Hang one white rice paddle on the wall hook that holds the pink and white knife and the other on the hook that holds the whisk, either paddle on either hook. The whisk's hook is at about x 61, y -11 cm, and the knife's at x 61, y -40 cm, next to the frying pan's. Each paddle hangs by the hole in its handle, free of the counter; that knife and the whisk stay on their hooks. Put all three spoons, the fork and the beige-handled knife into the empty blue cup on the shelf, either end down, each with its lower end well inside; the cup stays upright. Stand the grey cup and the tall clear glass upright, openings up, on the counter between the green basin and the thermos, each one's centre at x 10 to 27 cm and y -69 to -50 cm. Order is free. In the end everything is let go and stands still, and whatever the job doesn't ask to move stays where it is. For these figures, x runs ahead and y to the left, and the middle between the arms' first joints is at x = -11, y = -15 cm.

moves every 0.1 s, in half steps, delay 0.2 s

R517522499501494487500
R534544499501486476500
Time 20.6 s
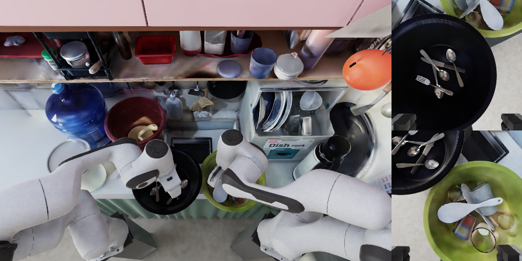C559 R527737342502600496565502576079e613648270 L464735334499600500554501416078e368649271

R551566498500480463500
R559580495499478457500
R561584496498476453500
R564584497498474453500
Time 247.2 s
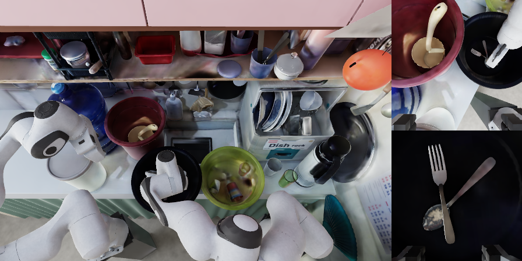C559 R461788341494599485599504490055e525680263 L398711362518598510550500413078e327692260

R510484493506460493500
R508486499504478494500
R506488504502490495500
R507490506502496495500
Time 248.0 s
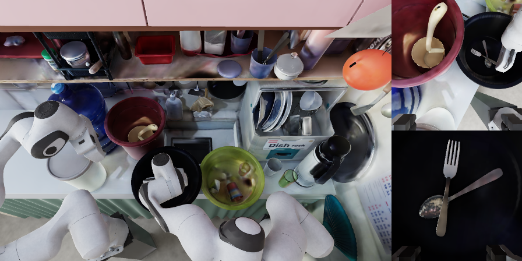C559 R462786339501599488599501514060e526680261 L398711362518598510550500413078e327692260

hold
hold
hold
hold
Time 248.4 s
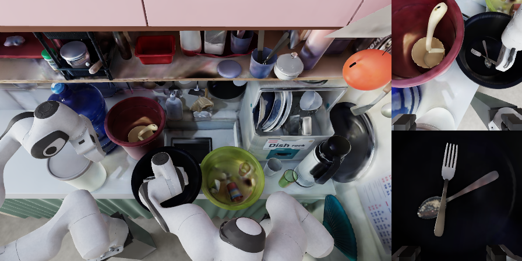C559 R462785340502599488599500514060e526679261 L398711362518598510550500413078e327692260

hold
hold
R495530498491506499507
R490560496482508499507
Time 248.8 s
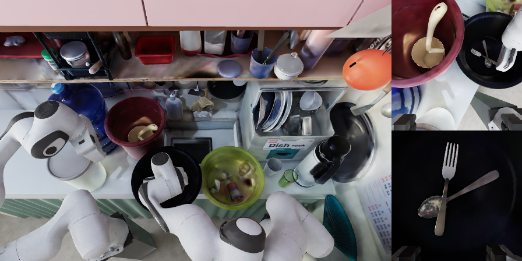C559 R462785339502599488599500514060e526680262 L398711362518598510550500413078e327692260

R483582496478510499505
R483576505480510500500
R484572509487508501500
R485566506494504501500
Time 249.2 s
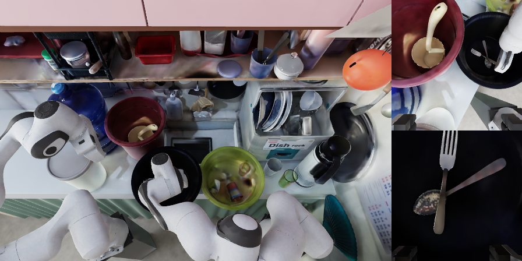C559 R462791337503598481599499511065e524681264 L398711362518598510550500413078e327692260

R487562499
R488556497497500503500
R488552498
R491546504
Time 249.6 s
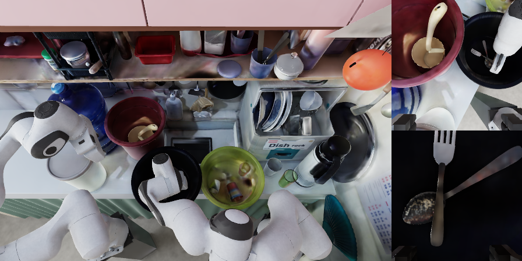C559 R461799336504597476600498509065e520685267 L398711362518598510550500413078e327692260

R491540508
R491538510
R491538510
R491538510
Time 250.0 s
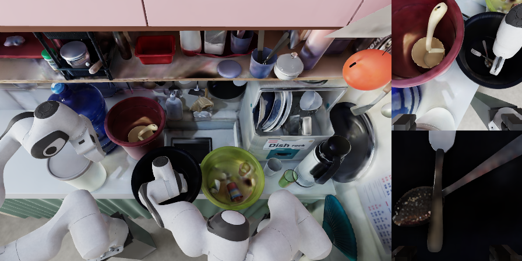C559 R461803335504597475600498508065e519687267 L398711362518598510550500413078e327692260

R491536510502498506500
R490532513502498506500
R491526515504498505500
R491522515503498507500
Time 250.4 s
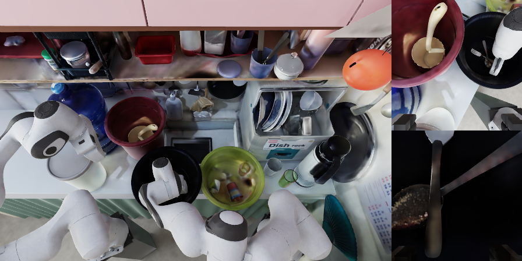C559 R461805334504597474600497508065e518689267 L398711362518598510550500413078e327692260

R491520515503498507500
R491520515503498507500
R493518514
R496514510
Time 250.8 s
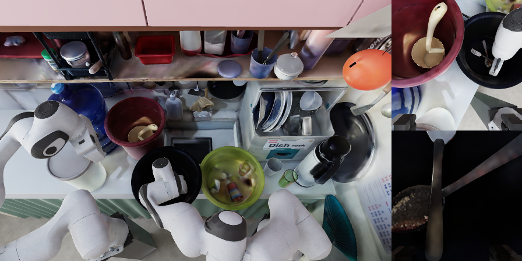C559 R461806335503597475600499508065e518690267 L398711362518598510550500413078e327692260

R498508505
hold
hold
R499496498
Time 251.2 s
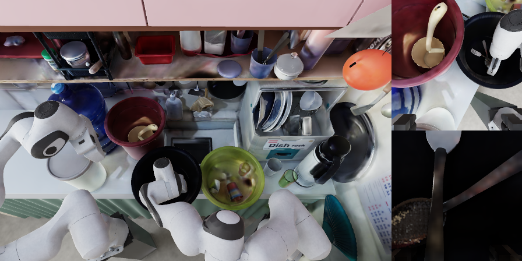C559 R460808336502597476600500509065e517691268 L398711362518598510550500413078e327692260

R499496498
R501496497
R502496499
R502496499
R502496499
R502496499
R502496499
R502496499500502500495
R502496499500502500495
R502496499500502500493
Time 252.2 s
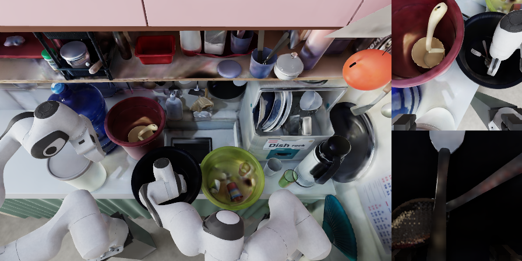C559 R460808336502597476600500509063e517691268 L398711362518598510550500413078e327692260

R502496499500502500493
R501498497500502500493
R503498497499502498493
R503498497499502498493
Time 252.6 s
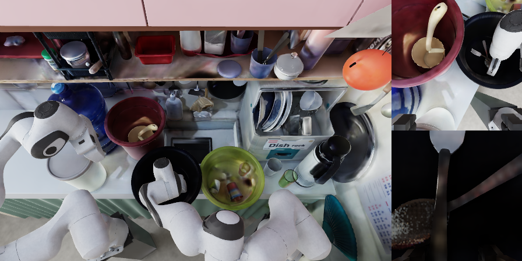C559 R460808336502597476600500509047e517691268 L398711362518598510550500413078e327692260

R503498497499502498493
R503498497499500498493
R503498497500500500493
R503500497500500500493
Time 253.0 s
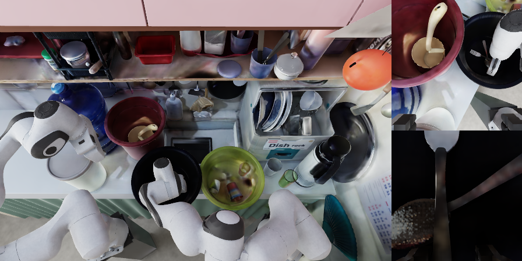C559 R460808336502597476600500508027e517691268 L398711362518598510550500413078e327692260

R503500497499500498493
R501500497500500500493
R499500498500500500494
R500500500500500500493
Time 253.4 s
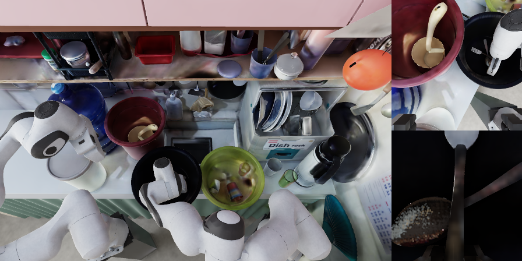C559 R460808336502597476600500508017e517691268 L398711362518598510550500413078e327692260

R500500500500500500494
R500500500500500500506
hold
R500480504
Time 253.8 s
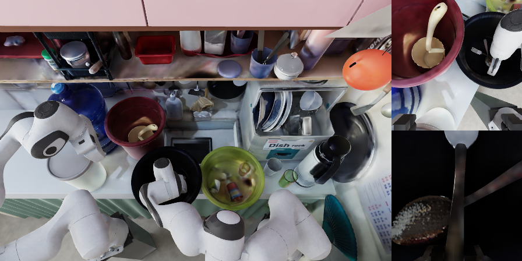C559 R460808336502597476600500508016e517691268 L398711362518598510550500413078e327692260

R500458511
R499416513
R502382514
R503358512
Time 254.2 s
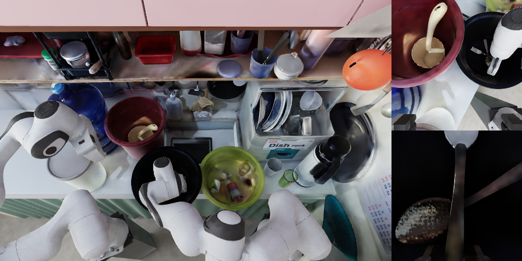C559 R460804338501597477600501508016e519688267 L398711362518598510550500413078e327692260

R506346508496498500500
R514346512497492499500
R519350518499486498500e549432497
R527356528503476497500e545442498
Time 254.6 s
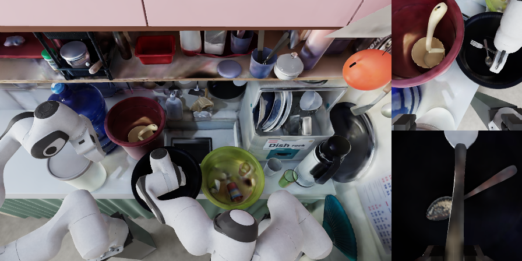C559 R459783341501598479600501509016e524679267 L398711362518598510550500413078e327692260

R532362539507468495500
R537368547508458494500
R536370554511450495500
R536370559511448495500
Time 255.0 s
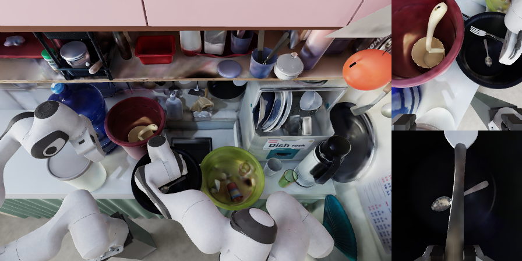C559 R464762347505598483598498521016e531671267 L398711362518598510550500413078e327692260

R534366559513446495500
R522404541507460497500
R510440519503474497500
R502474504498484496500
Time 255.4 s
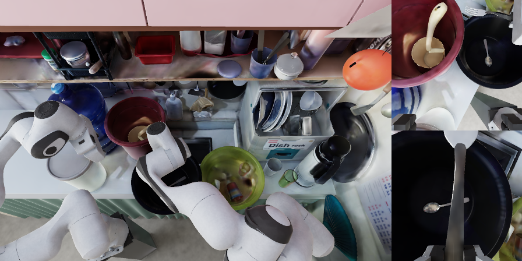C559 R469744356510599492591495542016e536665268 L398711362518598510550500413078e327692260

R499492498500488496500
R499494498500490496500
R498494501500492496500
R498494501500494496500
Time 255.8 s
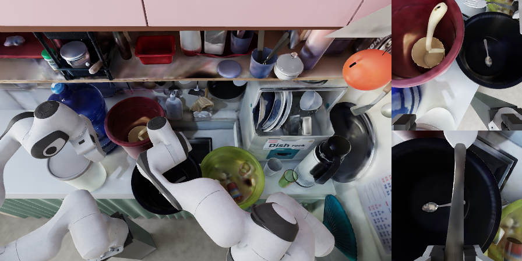C559 R469741356510599492589495546016e537663268 L398711362518598510550500413078e327692260

R497494503
R498498505
R499500507
R501502508
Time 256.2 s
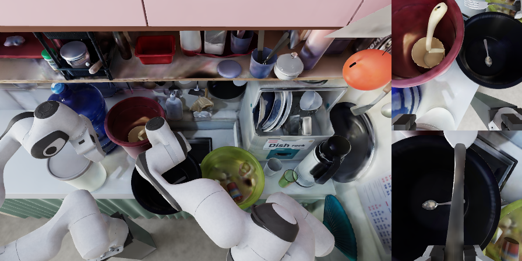C559 R469740355511599492587494548016e537663268 L398711362518598510550500413078e327692260

R501502508
R501502506
hold
hold
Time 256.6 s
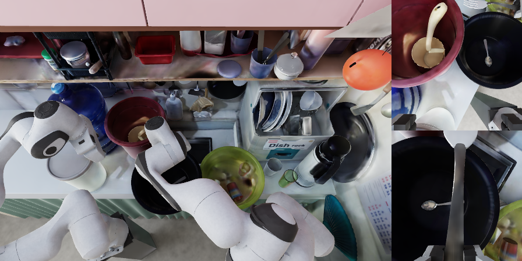C559 R469740357512599492587493548016e537664268 L398711362518598510550500413078e327692260

R497502497
R497502497
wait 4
R518466507501488491500
R535432516502476480500
R551400524502466469500
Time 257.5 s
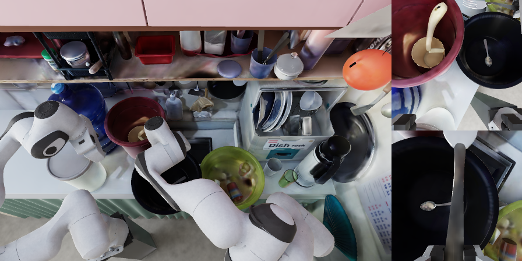C559 R469740357513599493587492549016e536664268 L398711362518598510550500413078e327692260

R557380528502462464500
R560376529502460464500
R562376528502458464500
R561378526501458462500
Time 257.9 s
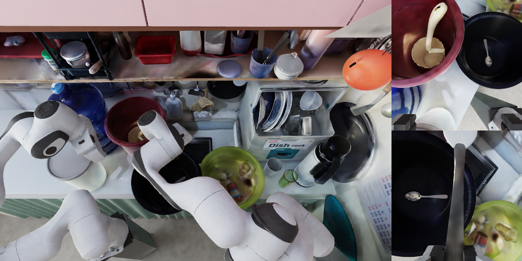C559 R477726360531595499574477563016e537663270 L398711362518598510550500413078e327692260

R563378525500458463500
R561378526500458463500
R561378526500458463500
R563378525500458463500
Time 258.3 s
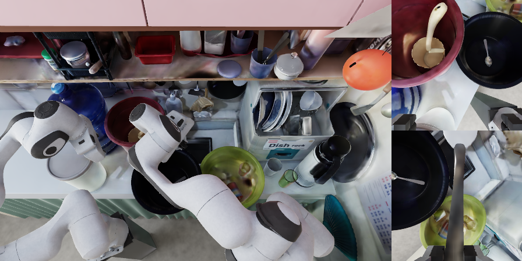C559 R486709365549587509553462576016e538662271 L398711362518598510550500413078e327692260

R562380524500456465500
R563380521499456466500
R563382521498456464500
R563384521498456464500
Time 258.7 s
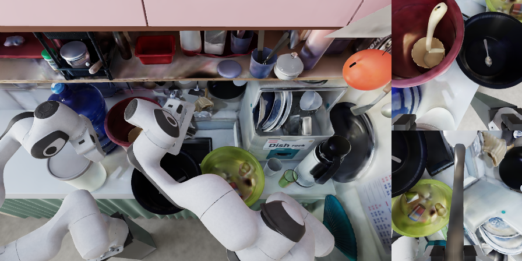C559 R494691370563575522528452583016e540661270 L398711362518598510550500413078e327692260

R564386523498456464500
R565388525498456464500
R562394528498454464500
R562400534496454465500
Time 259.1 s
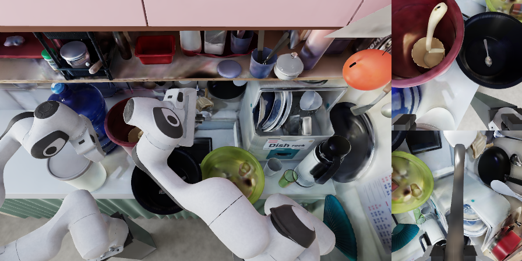C559 R503672372571560536501448586016e545658267 L398711362518598510550500413078e327692260

R562406539495452463500
R561410541497452462500
R562412543497450462500
R559412542496450460500
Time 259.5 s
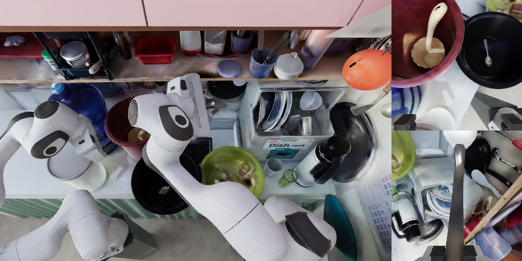C559 R512653376573546551474450583016e551656263 L398711362518598510550500413078e327692260

R559414542496452460500
R558414540497452458500
R559414538499452457500e574486469
R559414538499454457500e574488471
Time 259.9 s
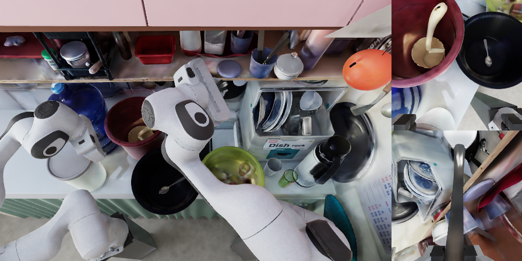C559 R520635381567533566448457574016e559654258 L398711362518598510550500413078e327692260

R559418538498454455500
R539454531497466467500
R521492524495478478500
R503520518495486487500
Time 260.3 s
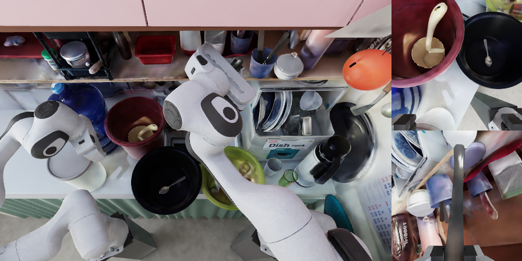C559 R530618384559519579428468561016e566653255 L398711362518598510550500413078e327692260

R494532516494488492500
R494532516495490493500
R496530517496490495500
R498524516497492497500
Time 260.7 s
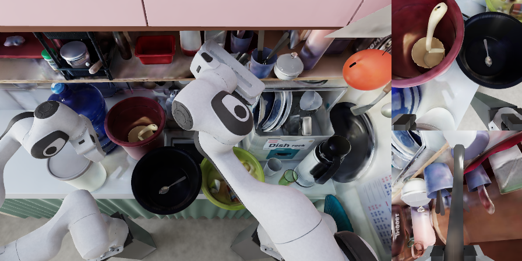C559 R530617384557517580425471559016e569653254 L398711362518598510550500413078e327692260

R501516513
R501506506
hold
R496498502
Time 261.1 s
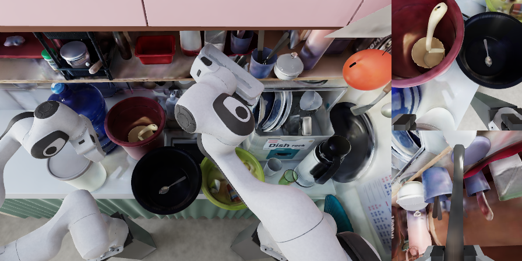C559 R530621386555517582422474557016e570652254 L398711362518598510550500413078e327692260

R496498502
R499498503
R499498503
R499498503
R499498503
R499496503
R499496503
R498496501
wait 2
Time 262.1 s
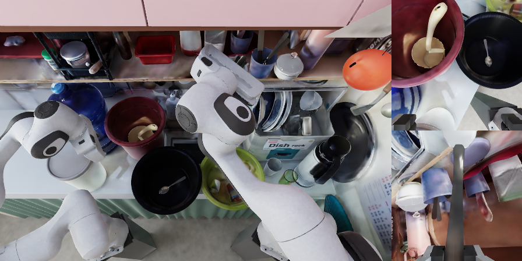C559 R530621386554518582422474557016e571652254 L398711362518598510550500413078e327692260

R519466509503494486500
R539434520505484472500
R558412530506482458500
R571408533508482451500
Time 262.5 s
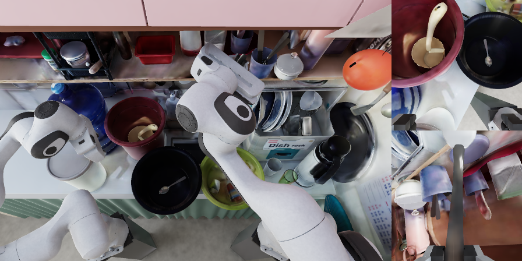C559 R531617388553513584420476554016e571652254 L398711362518598510550500413078e327692260

R574420540508488447500
R572432548508490447500
R565458557505494456500
R560476566501496467500
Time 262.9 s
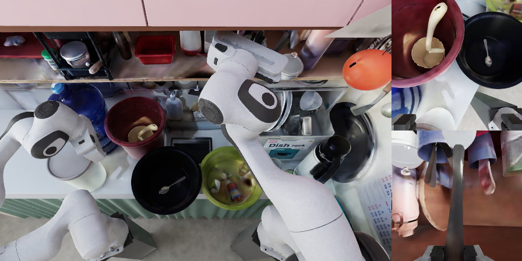C559 R542602394548496588412493547016e574650256 L398711362518598510550500413078e327692260

R550492568500498480500
R539500566499500487500
R533500562499500492500
R528496560
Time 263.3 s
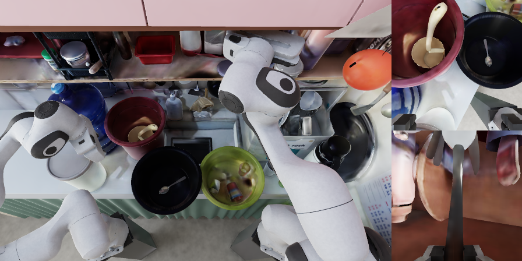C559 R551600404545489588411504546016e575648260 L398711362518598510550500413078e327692260

R525494554
R525492548
R522492541
R519492535
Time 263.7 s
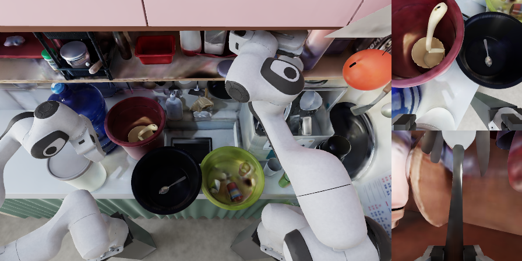C559 R555601412545490588412506546016e574646266 L398711362518598510550500413078e327692260

R516498528
R511506521
R507514512501498502500
R503522503
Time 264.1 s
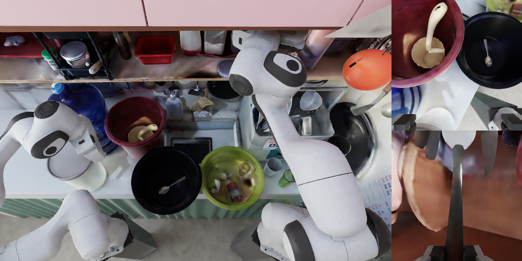C559 R557602418545490589411506546016e575645270 L398711362518598510550500413078e327692260

R503536497499500503500
R504546494497500503500
R503550492e500506478
R502546488497500503500
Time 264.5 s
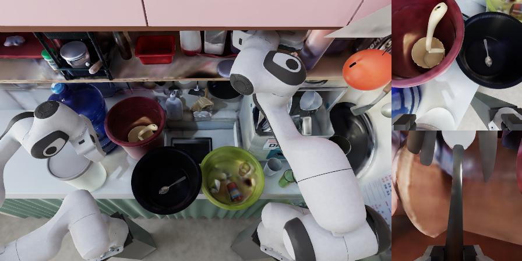C559 R558606420545492589411506545016e575645271 L398711362518598510550500413078e327692260

R502540484
R503532481
R507526480499502503500
R507524480
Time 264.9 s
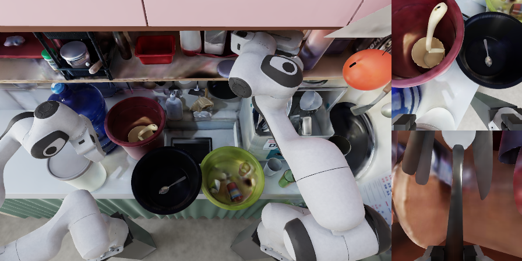C559 R557612421545494589411506545016e575645271 L398711362518598510550500413078e327692260

R507524480
R507526482
R507522482
R507516482
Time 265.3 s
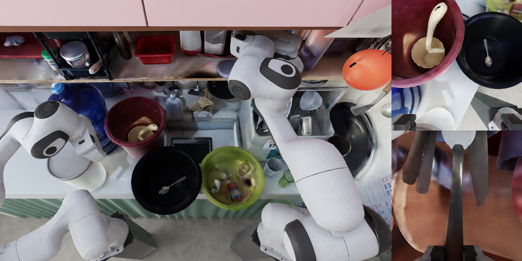C559 R557614421545495589411505545016e575645270 L398711362518598510550500413078e327692260

R507512482
R506510482
R506508482
R506506484
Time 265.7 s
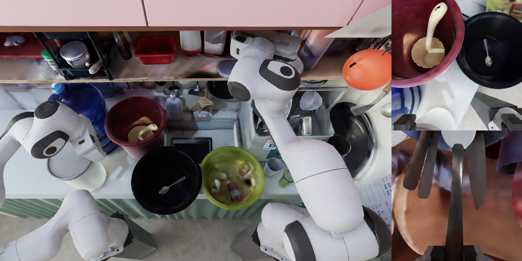C559 R557615420545495589411505545016e575645269 L398711362518598510550500413078e327692260

R505504487
R503500492
hold
hold
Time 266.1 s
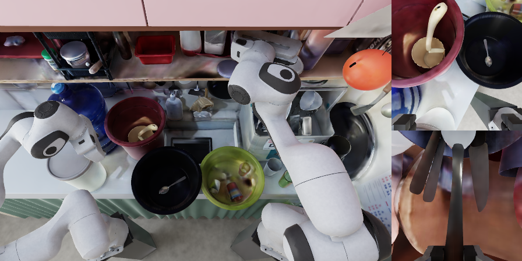C559 R558617418546495589411505546016e575646267 L398711362518598510550500413078e327692260

R497498503
R498498505
R498498505
R498498505
R498500505
R500500504
R500498504
R500500504
R500498504498500501514
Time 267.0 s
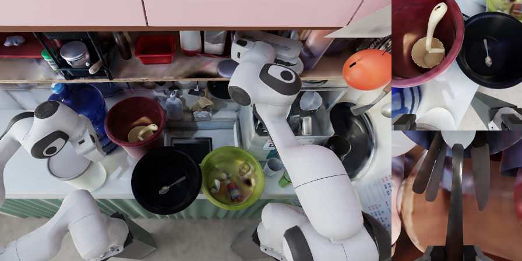C559 R558616418546494589411505546016e574646267 L398711362518598510550500413078e327692260

R497498503498500501510
R499498503498500501507
hold
hold
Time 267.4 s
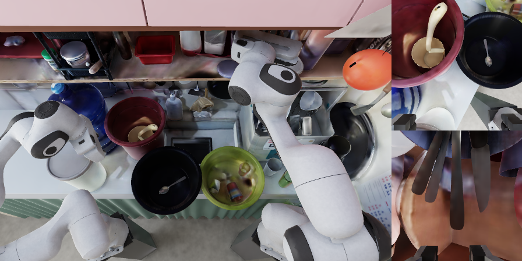C559 R558617418545495589411505546023e575646267 L398711362518598510550500413078e327692260

hold
hold
R486492473
R474482448
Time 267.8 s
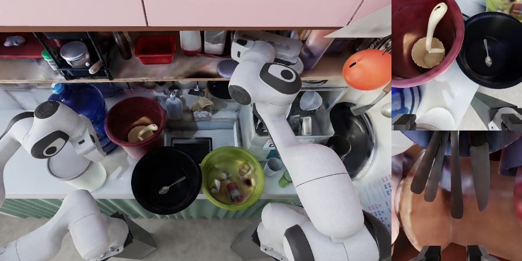C559 R558616418545495589411504545023e575646267 L398711362518598510550500413078e327692260

R463474422
R472476425
R469492417498504501500
R468512414494506502500
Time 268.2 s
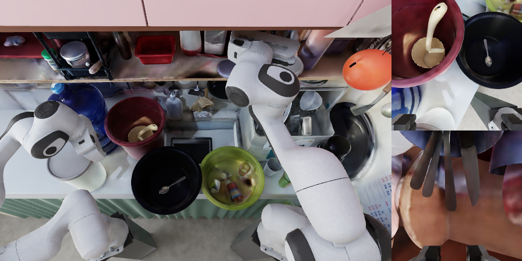C559 R553613413543496590410504543023e576647264 L398711362518598510550500413078e327692260

R460528411493506505500
R471530426494508502500
R468546431492508506500
R469564437491508508500
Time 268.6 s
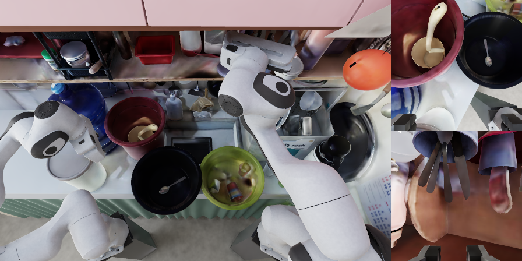C559 R546612403543499590410503543023e577649258 L398711362518598510550500413078e327692260

R463578439487508510500
R472568449491508508500
R472572449489508509500
R472576449488508512500
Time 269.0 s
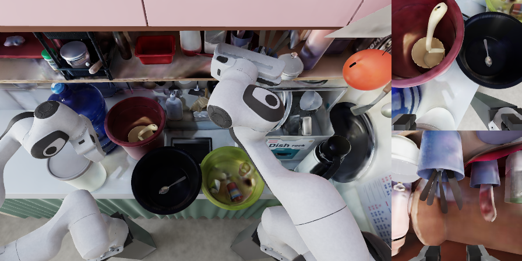C559 R539620396543506590410501543023e577651254 L398711362518598510550500413078e327692260

R467586447487508514500
R476572454490508513500
R475576456488510514500
R476580458487512516500
